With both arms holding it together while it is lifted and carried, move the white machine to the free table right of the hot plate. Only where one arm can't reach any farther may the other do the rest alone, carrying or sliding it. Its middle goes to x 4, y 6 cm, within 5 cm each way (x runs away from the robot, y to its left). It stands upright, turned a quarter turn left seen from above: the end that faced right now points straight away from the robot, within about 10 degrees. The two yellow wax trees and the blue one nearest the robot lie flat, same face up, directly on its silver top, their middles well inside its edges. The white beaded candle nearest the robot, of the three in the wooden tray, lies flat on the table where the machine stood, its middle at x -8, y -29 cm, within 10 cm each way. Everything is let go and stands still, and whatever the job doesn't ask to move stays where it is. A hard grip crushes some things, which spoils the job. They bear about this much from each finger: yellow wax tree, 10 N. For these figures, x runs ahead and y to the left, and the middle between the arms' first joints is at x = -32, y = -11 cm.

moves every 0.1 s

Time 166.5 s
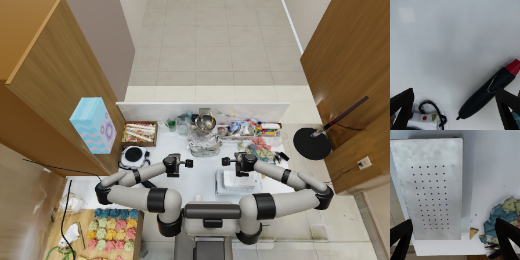C560 R560783356500600498503502600089e611696299 L468793359499600502498502400089e412706306

R505502495501505503500 L514500501498505497500
R510504490503510505500 L529500503497511494500
R515505487504513506491 L538499504497514493491
R515504488504513506491 L538498507498514493491
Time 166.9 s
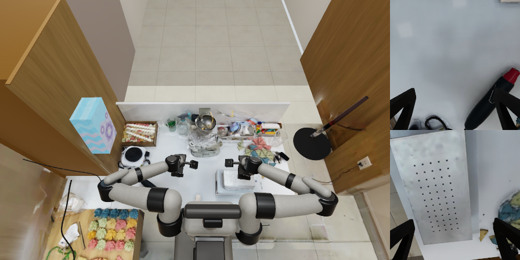C560 R564785352494600502516499599083e613694292 L477794359506600497485498401082e414708310

R514504489504513507490e498484473 L538498507497513493490e512502520
R514504489504513507495e496483473 L538498506497513493495e513501521
R517501492505513506492 L539498504497514493492
R517499496507513505495 L539499503496514492495
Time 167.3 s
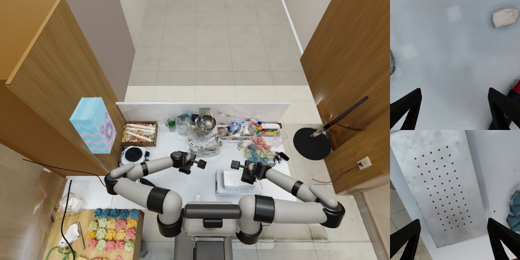C560 R567787348486599508531496595073e612690284 L489793361513599492469496405073e418709316

R516503489504514506492 L538499502496513492492
R515505487504513507495 L539499502496513492495
R514505488504513507492 L540501500495514492492
R515505487504514507495 L539500502495513492495
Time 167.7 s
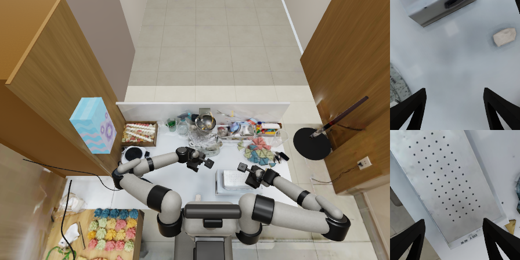C560 R573788343480596517548495588062e610686274 L503793362520597484452495412062e422715323

R516504488504514506492 L539499502496513493492
R517504488504514506496 L540499501496513493495
R517505489504514506492 L541499501496514492492
R517505488504514506495 L539499501496514492495
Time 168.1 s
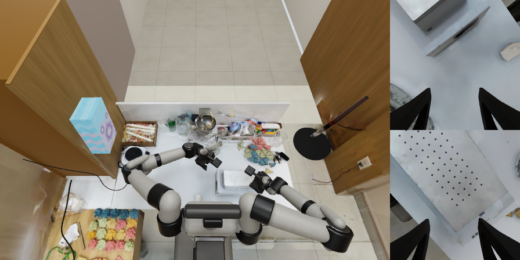C560 R578790338474593527565496576050e607683265 L519793362526593473435496424050e430722331

R516504489504513506492e493501478 L536500501496512493492
R514503491503511505495e494503480 L532499501497510494495
R512497501505507503500 L526499501498509495500
R502494508505503502500 L516499501499506497500
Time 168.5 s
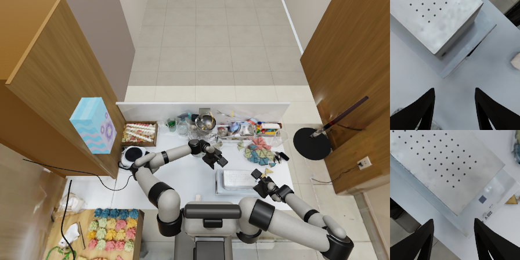C560 R583792334472590533574498567043e605683259 L529792363528590465425497434044e437727335

R504500498502504502495 L513499501499504497495
R507501496502505501495 L513499502499504497495
R507502496502505502500 L514499501499504497500
R505501498501504502500 L513499500499504498500e511500506
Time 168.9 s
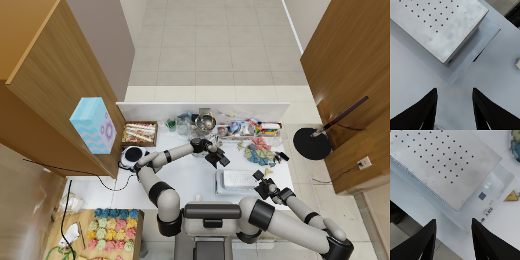C560 R584792333472589536577499564038e604683258 L532792363529588463422499437038e440729337

R505501498501504501500 L511499501499503498500e510498506
R504500498501503501500 L509499500499503499500
R504501498501503501500 L510499499499503498500
R504500498501503501500 L509499498499503498500
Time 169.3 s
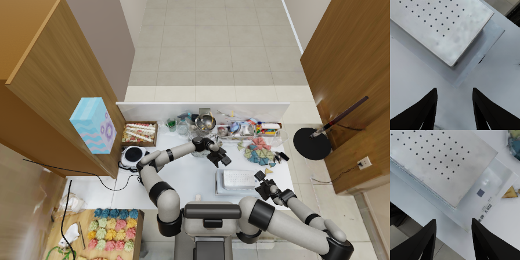C560 R585793332472588537579500561038e604683257 L535793364529588461420500440038e443729338

R503501498501503501500 L508499499
R503500499501502501500 L507499498
R502500500 L506499499
L503499499
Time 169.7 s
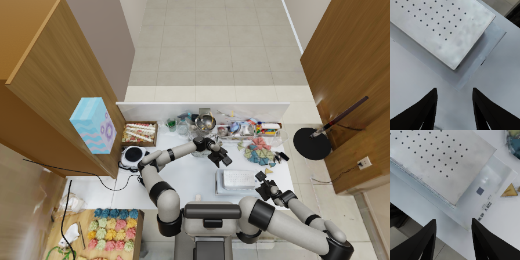C560 R586793332472588538580500560038e604683257 L536792364529587461419500441038e444729339

L503500499
L502500499
L503500499
L502500499
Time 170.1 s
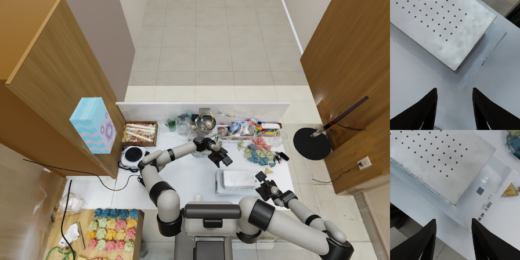C560 R586793332472588539580500559038e604683257 L537792363529587460419500441038e444730339

hold
hold
hold
R500514500 L503513499500501499500
R499528501501501500500 L505527497
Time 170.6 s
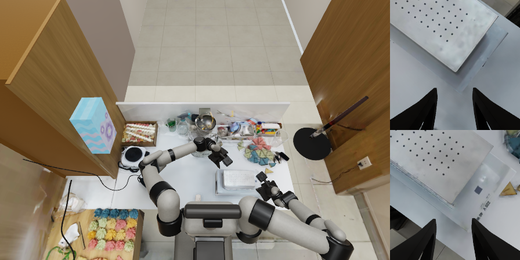C560 R587796332472587540581499558038e605684259 L537795364529587460419500441038e445731339

R494537503 L508536493
R488535507 L509536489
R487524509 L511523488
R486514509 L511513489
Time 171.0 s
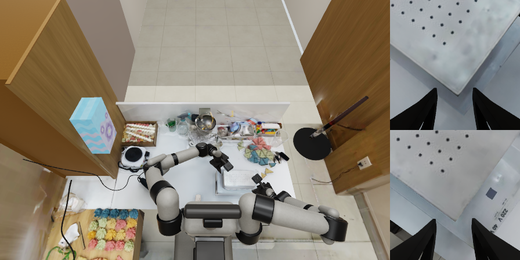C560 R584807333472588539582500558038e610689272 L540806360529587459419500442038e448737339

R489505510 L509505492
R493501510 L508502494
R494499508 L506500495
R493498507 L508498494
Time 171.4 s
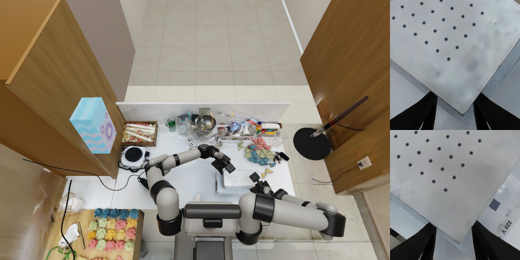C560 R581808336472587540582500558038e611691276 L542807358529587459419499441038e449738339

R490496507501499501500 L509496494500501498500
R488495508501498502500 L510495494500502497500
R487494508501497503500 L513492492500503496500
R484492509502497503500 L516489491500503495500
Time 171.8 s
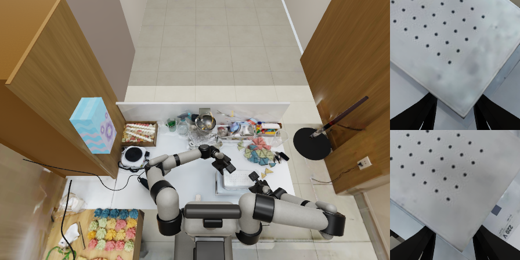C560 R580807337471587540582501558038e611691276 L543807358529587459419499441038e449738339

R480490509503496504500 L519486489500504494500
R476487511503496505500 L522483487500504493500
R473484512504495506500 L524479486500505493500
R469480513504494507500 L526475486500504492500
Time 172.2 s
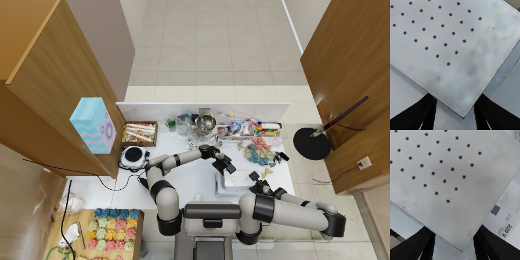C560 R581807336472588540582500557039e611690275 L543806357529587459419499442039e449738339

R468476513504494507500 L524472487500504492500
R468473513504494508500 L523469489500504492500
R467470514505493508500 L522467490500503493500
R468469513505493507500 L522465490500503493500
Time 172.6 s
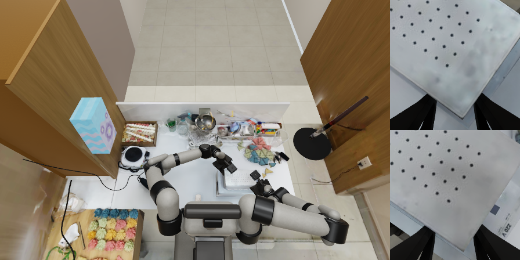C560 R581802336472588539583501556040e610688271 L544801356529586459418499442039e448736339

R468471513505493507500 L521467490500504493500
R467473513505493507500 L521470490500504493500
R468479513504493507500 L521476490500503493500
R468483513504493507500 L521480490500503493500
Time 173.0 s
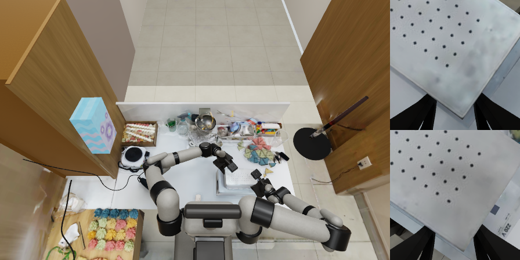C560 R581798336472588540583501556040e608686267 L544797356528587459418499443039e448734340

R467485513504493507500 L520482490500503493500
R467485513504493507500 L520482490500503493500
R467485513504493507500 L521482490500503493500
R468485513504493507500 L521482490500503493500
R468485513505493507500 L521482490500503493500
R468485513505493507500 L521482490500503493500
R465485514505492507500 L518482490500502492500
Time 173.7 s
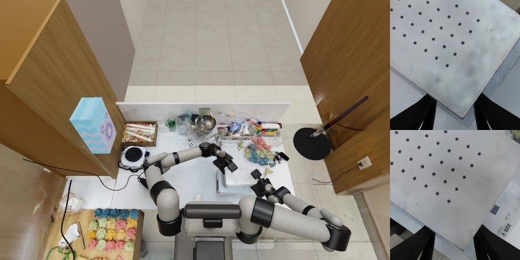C560 R581798336472588539583501556040e608686267 L544797356528586459418499442039e447734339

R463485514505490507500 L516482489500501492500
R459485515504488507500 L511483489501499493500
R456486516504487508500 L508483489501497493500
R451486516504484508500 L503485487500495493500
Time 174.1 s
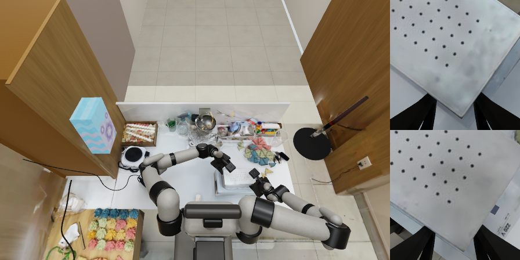C560 R578798338470588538579500561040e609687269 L540796355532587461422500437039e443733337

R448486515504483508500 L500486486500495493500
R444486514503481508500 L496485486501493493500
R442486514502480508500 L493485486501491494500
R439486513502478508500 L491486485501490494500
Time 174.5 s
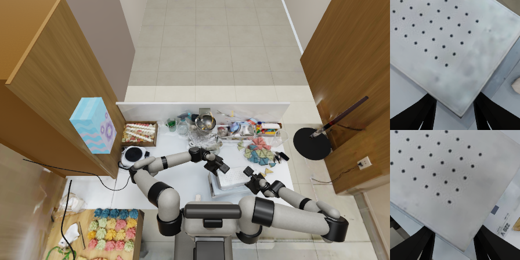C560 R572798341465588533569501572040e610688274 L531796353537587466432500426039e433730332

R438486511502478509500 L491486486501490494500
R437485509502478509500 L491485487501489493500
R437485507501478509500 L491484487502489493500
R436483505501478508500 L492483488503489494500
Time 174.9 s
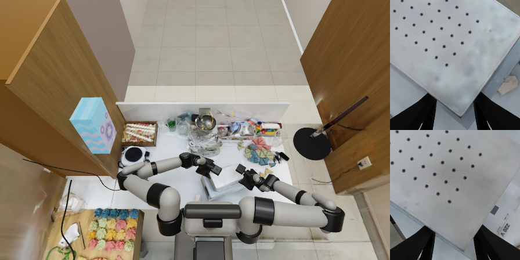C560 R563797345460587527557501582040e611690280 L521796350542586473445500416039e424725324

R436483503500477508500 L492482488503489494500
R435482502500477509500 L492481489503489494500
R434481500499477509500 L490481490503489494500
R434481497499477509500e493502531 L492480490503489494500e488469478
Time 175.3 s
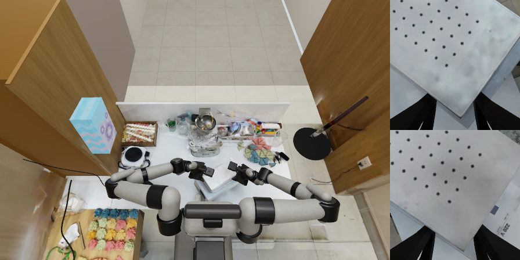C560 R552795349455587518537501593040e611692289 L510794345547587483465500406039e415717313

R435481494499476508500e492501531 L492480491504489494500e491465478
R435481494499477509500 L493477493505490494500
R437481494498477508500 L495475497506489494500
R438483491497477508500 L496477496505489494500
